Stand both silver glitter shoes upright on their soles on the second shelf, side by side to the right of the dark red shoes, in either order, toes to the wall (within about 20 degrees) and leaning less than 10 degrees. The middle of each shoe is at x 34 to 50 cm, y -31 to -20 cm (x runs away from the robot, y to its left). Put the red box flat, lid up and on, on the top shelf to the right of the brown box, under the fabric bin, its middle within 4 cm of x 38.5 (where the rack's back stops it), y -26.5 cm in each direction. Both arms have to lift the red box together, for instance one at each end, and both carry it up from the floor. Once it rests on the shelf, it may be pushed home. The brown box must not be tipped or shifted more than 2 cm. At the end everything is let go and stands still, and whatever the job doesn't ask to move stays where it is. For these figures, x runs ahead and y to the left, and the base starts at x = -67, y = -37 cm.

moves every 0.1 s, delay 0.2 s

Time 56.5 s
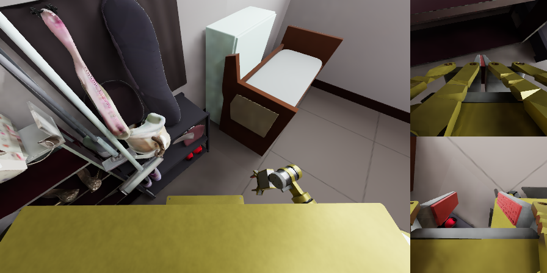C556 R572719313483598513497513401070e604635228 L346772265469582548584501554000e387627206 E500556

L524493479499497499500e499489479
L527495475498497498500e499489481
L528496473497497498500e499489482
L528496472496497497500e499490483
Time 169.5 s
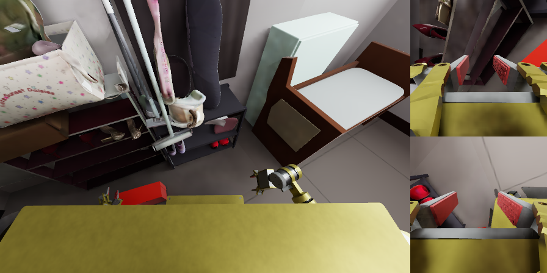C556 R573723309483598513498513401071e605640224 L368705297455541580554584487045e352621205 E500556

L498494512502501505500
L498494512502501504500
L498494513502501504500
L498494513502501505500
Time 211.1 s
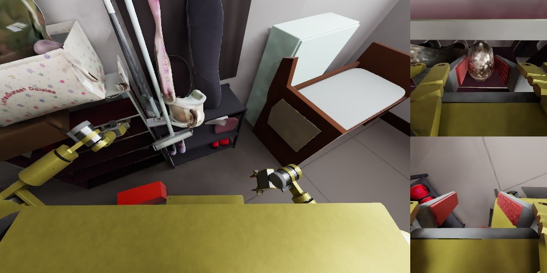C556 R573723309483598513498513401071e605640224 L371667382466561572591501542057e347615265 E500556

hold
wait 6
L503501495503500501505
L505501490505501502505
L507502487504501502500
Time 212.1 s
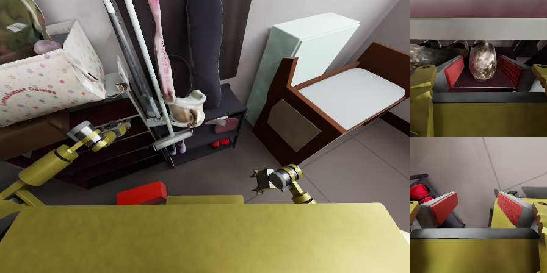C556 R573723309483598513497513401071e605640224 L371666382466559573591501542064e347616263 E500556

L507502487505500502500
L505502491503500502500
L504503491503501502500
L505501489505501502500
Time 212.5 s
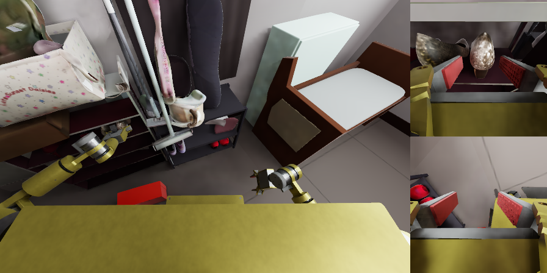C556 R573723309483598513498513401071e605640224 L373667376464552577591501541066e348620257 E500556

L506503486504501502500
L506503486505501502500
L504502491503500501500
L504505491501501501500
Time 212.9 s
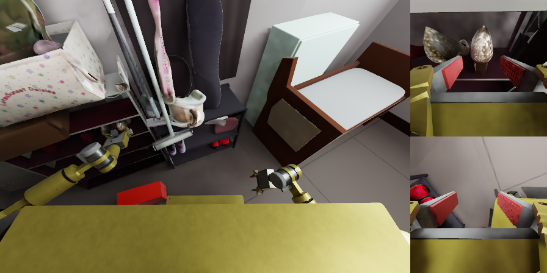C556 R573723309483598513498513401071e605640224 L375667372463545581591501540066e349622252 E500556

L505506490502503501500e493497495
L505509489502503501500e492496495
L504507490503503502500
L505508488502503501500
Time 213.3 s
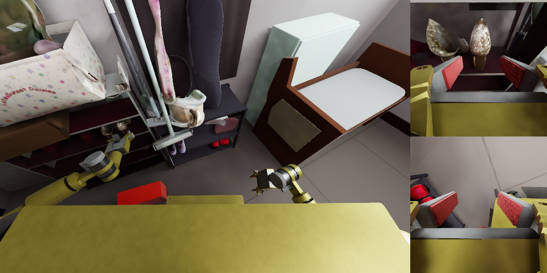C556 R573723309483598513498513401071e605640224 L378669368466542584593500538066e348623248 E500556

L504508489501502501500
L504509492501502501500
L505511493500504500500
L504513493499504500500e489491504
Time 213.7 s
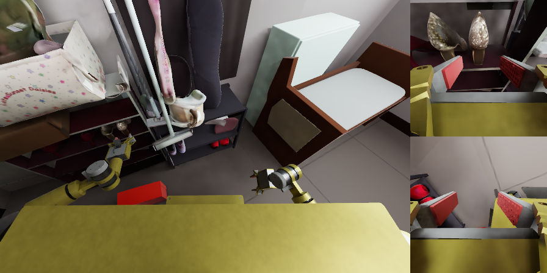C556 R573723309483598513498513401071e605640224 L380673364469539587594500533066e346622245 E500556

L503513494498504500500e490491506
L505511495498504500500
L503511493499504500500
L503512493499504500500
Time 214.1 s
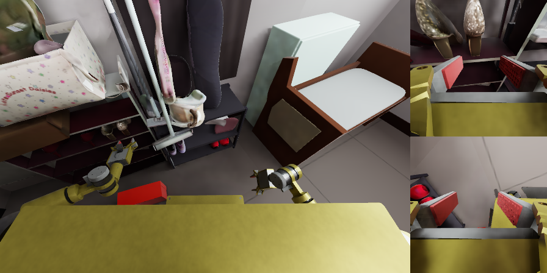C556 R573723309483598513498513401071e605640224 L382677362474541587596501528066e344620245 E500556

L502511494499503500500
L503510495499503500500
L504512494499504500500
L504512494499504500500
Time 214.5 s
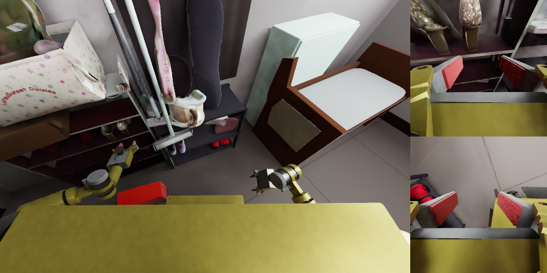C556 R573723309483598513498513401071e605640224 L384682359480543588598501522066e342618243 E500556

L503512493499504501500
L504512493499504500500
L504513494499504500500
L503512494499504500500
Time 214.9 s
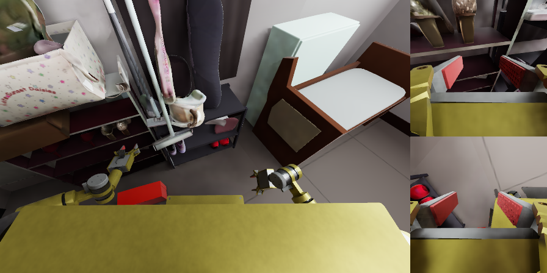C556 R573723309483598513498513401071e605640224 L386687356485544589599501517066e340617242 E500556

L503510494499503500500
L503510494499503500500
L504512494499504500500
L503512494499504500500
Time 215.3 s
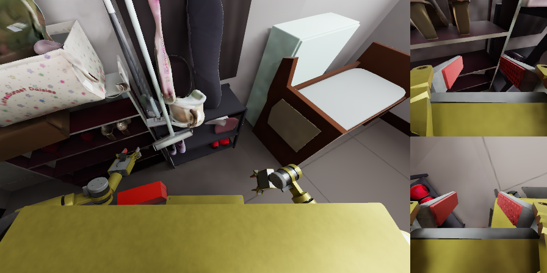C556 R573723309483598513498513401071e605640224 L387691354490545589599501511066e339616241 E500556

L504512494499504500500
L504512494499504500500
L503512493498504500500
L503512493499504500500
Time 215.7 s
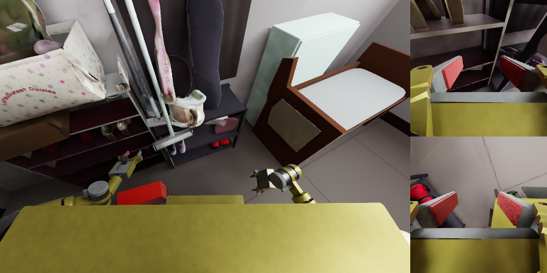C556 R573723309483598513498513401071e605640224 L389697351496547588600501504066e338616240 E500556

L503510495499503500500
L503510495499503500500
L503509496499503500500e501502493
L502508496499503501500e501502493
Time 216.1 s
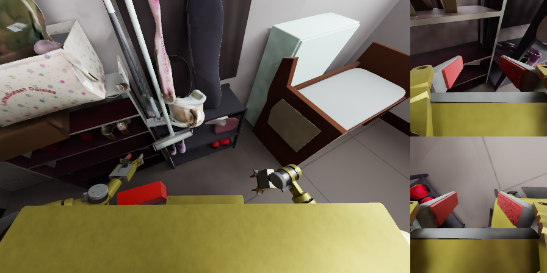C556 R573723309483598513498513401071e605640224 L391702349501548588600501498066e338615239 E500556

L501507496
L502507496500502500500
L502506497499502499500
L501506497499502500500
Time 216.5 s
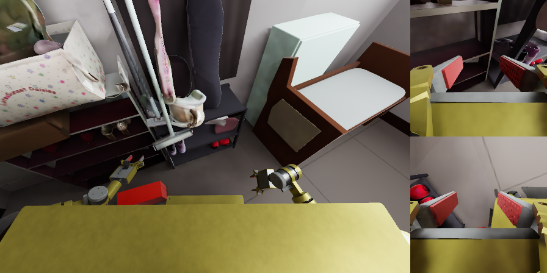C556 R573723309483598513498513401071e605640224 L392705347504549587600501495066e338616238 E500556

L502505498
L502504497500501500500
L501504498
L501504498499501500500
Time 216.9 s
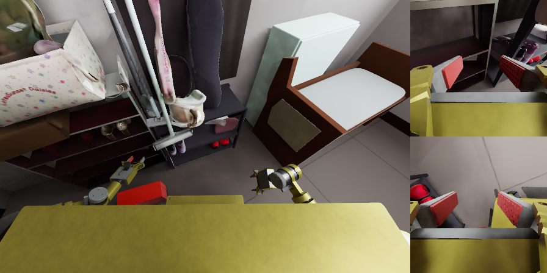C556 R573723309483598513498513401071e605640224 L392706347505549587600501493066e338616238 E500556

L501503498
L501502499500501500500
L501503499
L501503499500501500500
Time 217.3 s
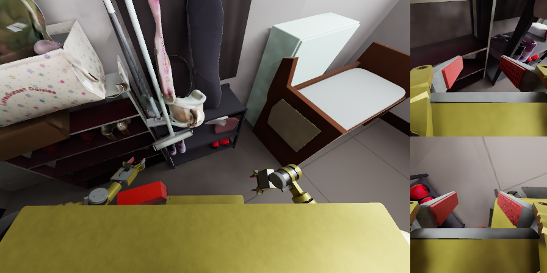C556 R573723309483598513498513401071e605640224 L393708346507550586600501492066e338616237 E500556

L501502499
L500502499
L501503498500501500500
L501502499
